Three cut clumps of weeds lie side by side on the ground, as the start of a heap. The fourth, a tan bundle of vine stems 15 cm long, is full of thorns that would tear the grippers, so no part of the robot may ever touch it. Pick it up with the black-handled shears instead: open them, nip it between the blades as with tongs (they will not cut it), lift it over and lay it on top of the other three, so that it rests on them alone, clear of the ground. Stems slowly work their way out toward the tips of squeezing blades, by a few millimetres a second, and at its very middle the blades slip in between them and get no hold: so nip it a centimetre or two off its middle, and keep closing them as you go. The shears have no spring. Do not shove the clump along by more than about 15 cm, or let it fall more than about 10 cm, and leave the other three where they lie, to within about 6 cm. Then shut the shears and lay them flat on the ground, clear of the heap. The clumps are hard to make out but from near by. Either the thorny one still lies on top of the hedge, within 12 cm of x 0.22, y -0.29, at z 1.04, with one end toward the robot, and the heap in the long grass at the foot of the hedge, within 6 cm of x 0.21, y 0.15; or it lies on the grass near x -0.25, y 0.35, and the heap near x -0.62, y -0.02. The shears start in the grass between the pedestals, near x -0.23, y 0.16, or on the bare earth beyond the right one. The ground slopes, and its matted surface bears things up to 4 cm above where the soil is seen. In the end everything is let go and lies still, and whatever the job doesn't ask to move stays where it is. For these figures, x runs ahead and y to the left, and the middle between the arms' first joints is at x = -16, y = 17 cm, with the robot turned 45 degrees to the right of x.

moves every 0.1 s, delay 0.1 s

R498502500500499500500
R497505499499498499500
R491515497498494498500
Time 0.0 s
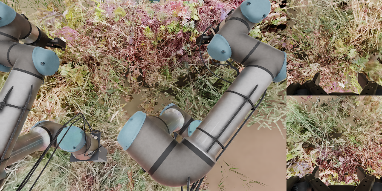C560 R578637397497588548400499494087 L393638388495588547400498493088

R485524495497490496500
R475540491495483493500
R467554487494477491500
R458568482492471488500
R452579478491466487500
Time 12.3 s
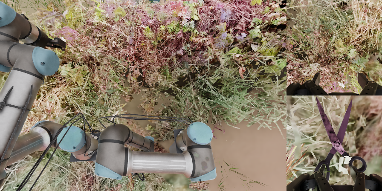C560 R501840272518598502570486570068 L393638388495588547400498493088

R507503504498490516514
R506502503498493512514
R505501502499495508500
R504501501499497504500
R503501500
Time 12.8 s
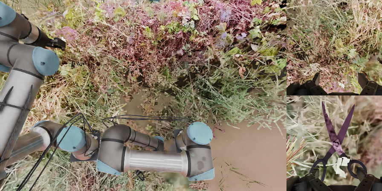C560 R502841273501600501564499577087 L393638388495588547400498493088

R502501500
R502501500
hold
hold
hold
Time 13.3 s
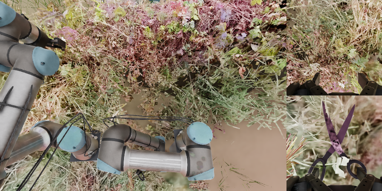C560 R503841273500600500563500578087 L393638388495588547400498493088

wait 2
R501501499500500501500
R501501499499499502500
R501502499499498503500
R501502498498497503500
R502502499498497503500
R501502499498498502500
R501502499
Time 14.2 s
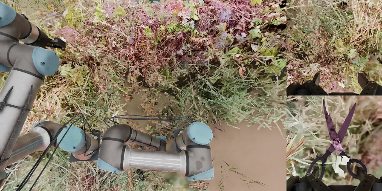C560 R503841273498600498561502579087 L393638388495588547400498493088

R500503499
R500503500
R499503500
R498503500
R498503500
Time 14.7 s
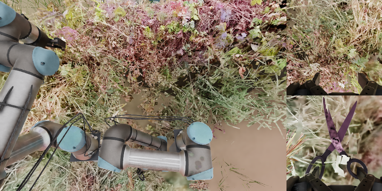C560 R504842273497600497561504579087 L393638388495588547400498493088

R498504500
R499504500
R499503500
R499503500
R499503500
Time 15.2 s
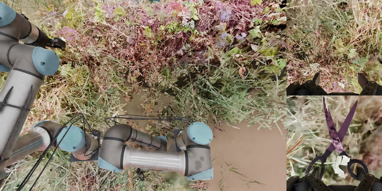C560 R504843273497600497561504579087 L393638388495588547400498493088

R499504500
R499504500
R499503500
R499503500
R499503500
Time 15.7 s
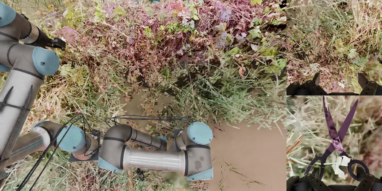C560 R504844273497600497561504579087 L393638388495588547400498493088

R499504500
R499504500
R499503500
R499503500
R499503500
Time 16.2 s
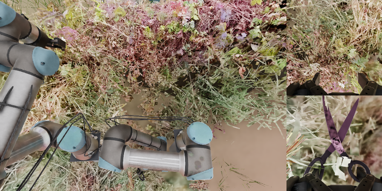C560 R503845273497600497561504579087 L393638388495588547400498493088

R499504499
R499504499
R499503499
R500503499
R500503500
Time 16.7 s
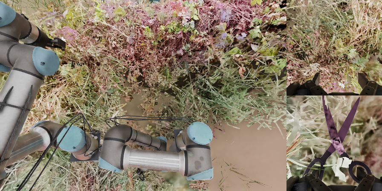C560 R503846272497600497561504579087 L393638388495588547400498493088

R500503500
R499504500
R499503500
R499503500
R499503500
